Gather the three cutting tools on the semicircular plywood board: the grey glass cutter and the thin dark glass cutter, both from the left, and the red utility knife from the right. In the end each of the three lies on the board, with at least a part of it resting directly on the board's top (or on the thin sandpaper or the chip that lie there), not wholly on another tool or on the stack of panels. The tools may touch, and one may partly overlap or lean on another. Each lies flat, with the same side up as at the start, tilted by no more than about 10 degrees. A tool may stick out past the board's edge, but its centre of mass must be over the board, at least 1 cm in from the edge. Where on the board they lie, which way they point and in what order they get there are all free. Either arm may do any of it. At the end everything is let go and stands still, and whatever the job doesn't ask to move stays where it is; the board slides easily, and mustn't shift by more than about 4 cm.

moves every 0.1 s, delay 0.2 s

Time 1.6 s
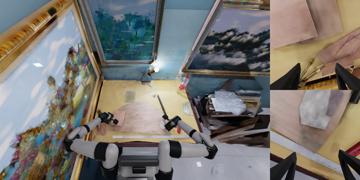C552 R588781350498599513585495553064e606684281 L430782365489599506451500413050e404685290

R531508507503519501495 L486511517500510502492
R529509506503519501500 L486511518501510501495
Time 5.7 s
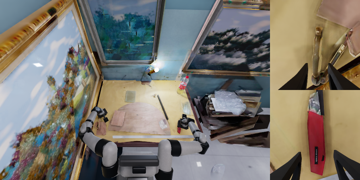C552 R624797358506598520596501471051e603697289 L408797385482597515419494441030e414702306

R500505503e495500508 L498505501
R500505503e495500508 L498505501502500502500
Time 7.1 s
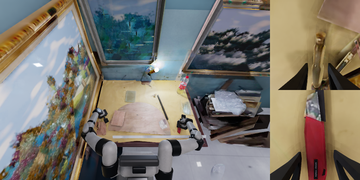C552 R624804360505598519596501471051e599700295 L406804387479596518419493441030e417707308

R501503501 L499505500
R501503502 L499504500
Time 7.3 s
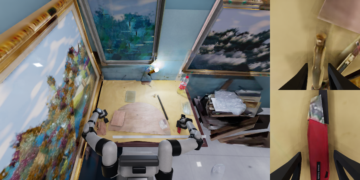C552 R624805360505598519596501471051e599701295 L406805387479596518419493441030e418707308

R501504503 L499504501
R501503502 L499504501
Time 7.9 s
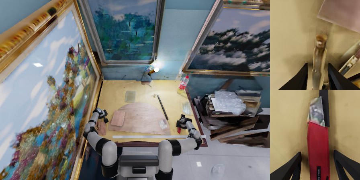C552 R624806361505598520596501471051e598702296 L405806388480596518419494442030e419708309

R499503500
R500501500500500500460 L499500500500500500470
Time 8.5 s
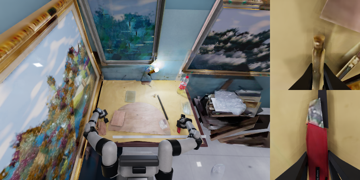C552 R624806361505598520596501471031e598702296 L406806388480596518419494442015e419708310

R500500499500500500470
hold
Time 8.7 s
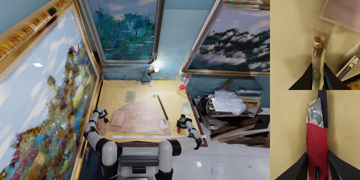C552 R623806361505598520596501472031e599701296 L407806387481597517419494442015e418708309

hold
R497488500500495500490 L505485499
R494475501500491500490 L508471498
R487467503500486499490 L517462499501501501490
R484462508501484498490 L524460500502502502490
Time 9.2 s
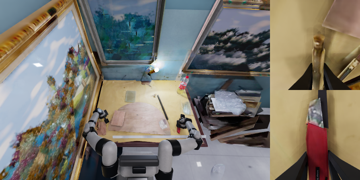C552 R621802360503598519598502479031e600698294 L411801386482597517418494444015e416704307

R476475508501486500490 L532477496501504501490
R474488507500488500490 L531492494501504501490
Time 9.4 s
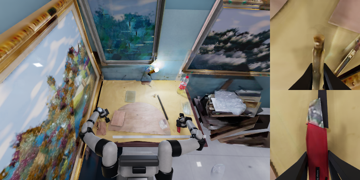C552 R618796362502598520599501488031e600694293 L415795386481597518417494445015e414700305

R472495506500489500490 L531498493500504501490
R481498502499493500490 L519499495
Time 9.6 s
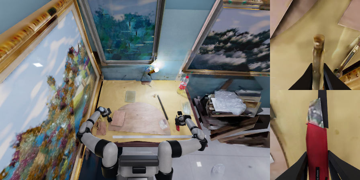C552 R613793364500598521600501496031e601692292 L423793386482596520415495448015e413698304

R479498504500492500490 L518496499500502501490
R474497508501490499490 L526495498501503501490
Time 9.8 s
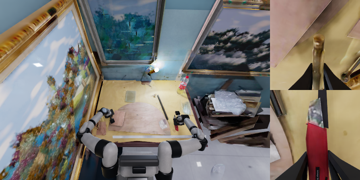C552 R609793363499598520600501501031e601691293 L429794383483597519413494451015e413698304

R463499509500488500490 L537496495501505500490
R474499507500492500490 L525498497
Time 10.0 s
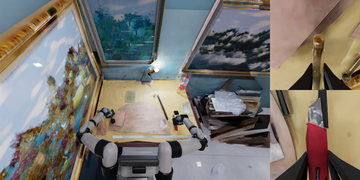C552 R605793364498598520600500507031e600691293 L432794383482596520413493452015e413698304

R477499506500492500490 L523497498500502500490
R474499506500490500490 L528497497500503501490
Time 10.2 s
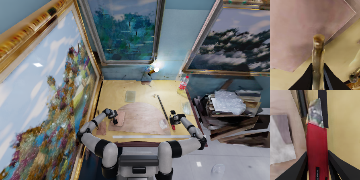C552 R597793366496598520599501515031e599692294 L439794381483596521411494455015e413698304

R468498507500489500490 L537497494500505500490
R472498506501492501490 L529497497501504500490
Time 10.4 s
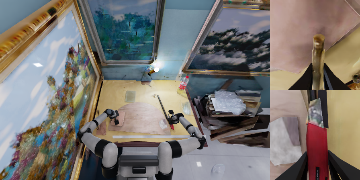C552 R594793367496598520598500521031e599692296 L445794380483596521410493458015e414699305

R474498506500491500490 L525496498501503500490
R473499506500490499490 L528496498501503501490
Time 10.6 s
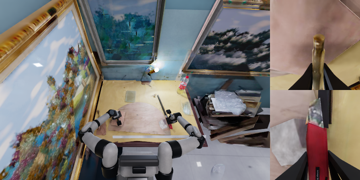C552 R588793369494598520596501526031e598693297 L452794379485596522408494461015e415699306

R467499508500488500490 L535497496500505501490
R472499506500491501490 L528497498500504500490
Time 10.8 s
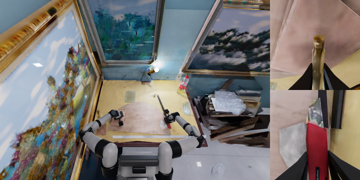C552 R586793369494598519595500530031e597693298 L454794378484596522408493461015e416700306

R474499505500492501490 L526497499501504500490
R472499505500490500490 L528497498501504501490
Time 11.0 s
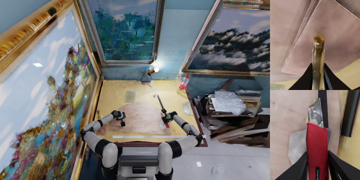C552 R578793371491598519593501537031e596694299 L462794377487597522406495466015e417701308

R467498506500488499490 L534498495501505501490
R472498506500492501490 L529496497501504500490
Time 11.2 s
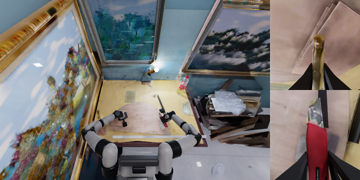C552 R574793372491598518590500544031e594694301 L467794376486597522406493468015e419702309

R474499506500492501490 L526496498501503501490
R474500506500490500490 L529498497501503501490
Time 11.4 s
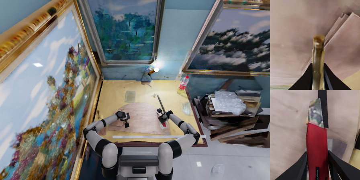C552 R567793373489598517587501549031e593695303 L474793375488597523404495471015e421703310

R470500507501488499490 L535499495501505501490
R476500505501492500490 L528497497501504500490
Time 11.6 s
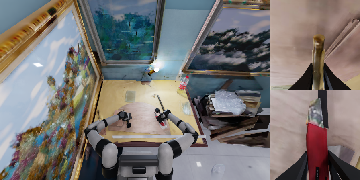C552 R563793374488598517583500555031e591696305 L479794374487596523404493473015e423704312

R481506503500494500490 L525503497500503500490
R483511503499495500490 L523509497500503501490
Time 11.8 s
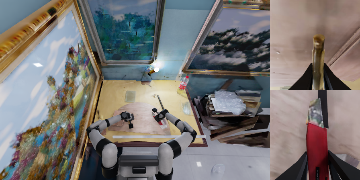C552 R558794375487598517580500560031e589697306 L486793373489596524403494477015e426705313

R483513503499495500490 L523512496500503501490
R485510501500496500490 L520509495
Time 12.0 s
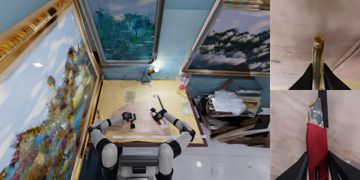C552 R556795377487598517579500561031e588698308 L488795374488596525403494478015e428707314

R492511500 L512509499
R497513500 L505511501
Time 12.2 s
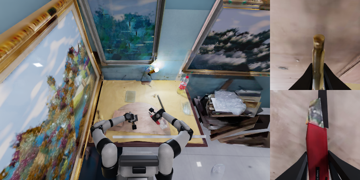C552 R552797377486598516577501564031e586700309 L494797372490596524402494480015e430709315

R497512501 L504513499
R496509501 L505510498
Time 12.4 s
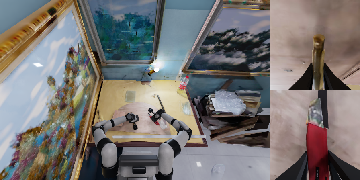C552 R552800376486598515577501564031e585701310 L494799372488596524402493480015e432711316

R496506503 L505507500
R498505503 L504505501
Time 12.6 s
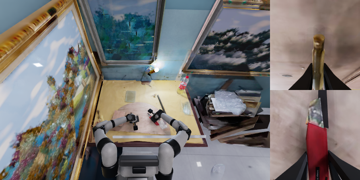C552 R551802376486598515577501564031e584702310 L495801372488596524402493480015e433712316

R498505502 L503505501
R499505503 L504505500
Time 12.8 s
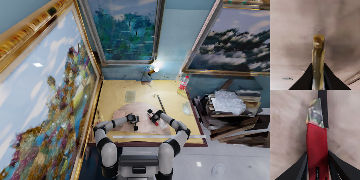C552 R550802376486598515577501564031e584703310 L495802372488596524402493480015e433712316

R499504503 L504506500
R499503503 L504504500
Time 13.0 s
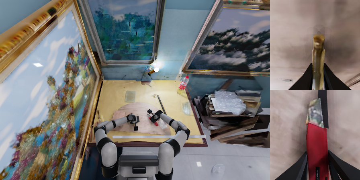C552 R550804376486598515577501564031e584704310 L495803371487596524402492479015e434713316

R499501503501500500521 L503502501501501499516
R500501504501500500521 L502501502501501499516
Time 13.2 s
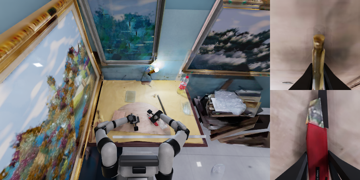C552 R550804376486598514577501564031e583704311 L496804371487596524402492480015e434714316

R500500503501500500518 L501501501501500500513
R500500503
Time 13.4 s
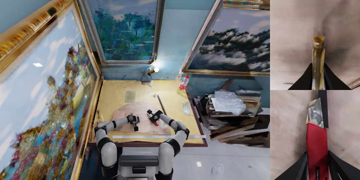C552 R550805376486598515577501564047e583704311 L496804372488596525402493480028e434714316

R501500503 L502500500
R501500503
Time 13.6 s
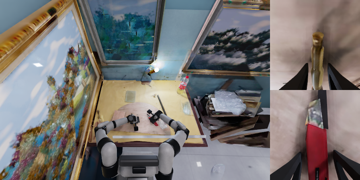C552 R550805376486598515577501564049e583704311 L496805372488596525402492480029e434714316

R501500503
R501499503
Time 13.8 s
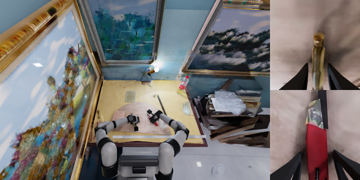C552 R550805376486598515577501564049e583704311 L496805372488596525402493480029e434714316

R501499503
R501500503
R501487503 L500484500500499501500
R501475503 L499467500500498501500
R502461497 L481462504501496503500
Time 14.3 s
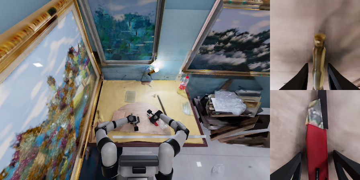C552 R550804376486598514577501564049e583704311 L497804371488596525402493480029e434713316

R509454494 L458467511502494505500
R515462488 L447484511501494505500
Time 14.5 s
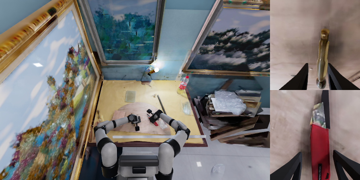C552 R548797376484598515576503565049e585700310 L498795371489596526402494480029e432709316

R517473483 L452494509500496504500
R516478481 L460497506500497502500
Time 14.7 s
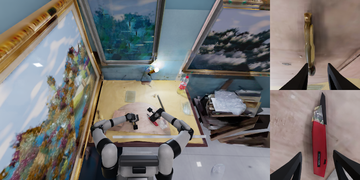C552 R550788374485598516576502565049e589694307 L487792373483595526404489475029e428705314

R512487487 L477497504
R511487489 L474497506500498501500
